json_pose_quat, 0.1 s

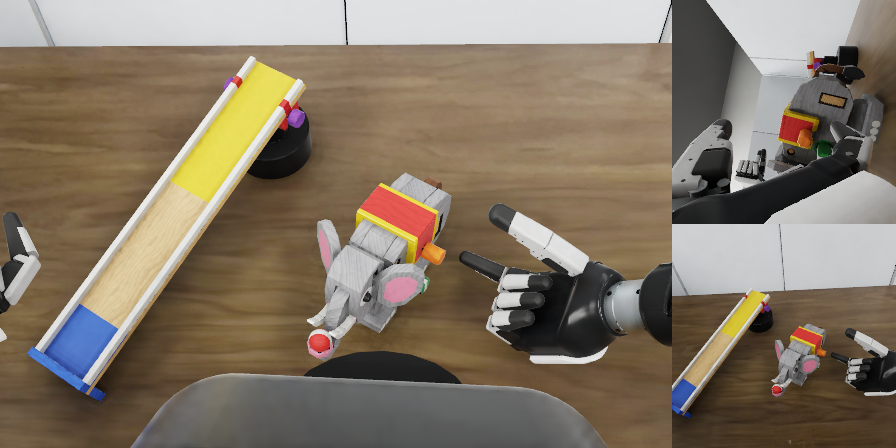R 433 -106 108, 57 79 22, 15 17 -97, 98, tips -5 77 186, -4 196 181, -14 122 115, -33 124 111, -52 127 109. L 376 321 260, 98 -7 -19, -7 -100 0, 34, tips 10 115 181, 8 168 177, 17 123 114, 36 124 110, 55 127 108. Camera -5 -6 864, 52 5 -85, 0 -100 -6
{"right": {"position": [0.433, -0.106, 0.108], "rotation": [0.742, -0.595, 0.186, -0.247], "gripper": 0.098, "thumb": [-0.005, 0.077, 0.186], "index": [-0.004, 0.196, 0.181], "middle": [-0.014, 0.122, 0.115], "ring": [-0.033, 0.124, 0.111], "little": [-0.052, 0.127, 0.109]}, "left": {"position": [0.376, 0.321, 0.260], "rotation": [0.020, 0.770, -0.027, 0.637], "gripper": 0.034, "thumb": [0.010, 0.115, 0.181], "index": [0.008, 0.168, 0.177], "middle": [0.017, 0.123, 0.114], "ring": [0.036, 0.124, 0.110], "little": [0.055, 0.127, 0.108]}}

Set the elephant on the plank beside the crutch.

{"right": {"position": [0.427, -0.093, 0.095], "rotation": [0.730, -0.615, 0.211, -0.211], "gripper": 0.105, "index": [-0.004, 0.195, 0.181]}, "left": {"gripper": 0.042}}
